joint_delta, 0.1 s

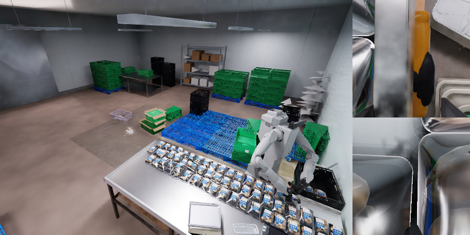R joints -48 -70 89 96 -72 -31 0, 497 -360 18, 31 24 -92, 51 -86 -5, 0. L joints 48 13 -86 -79 -17 2 70, 403 -176 19, -30 -25 -92, -50 86 -7, 53. Torso joints -222. Base. Camera 959 -2043 1727, -79 42 -45, 47 88 0

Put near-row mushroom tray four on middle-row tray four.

R502502500517489493502500 L494501511500494500472501
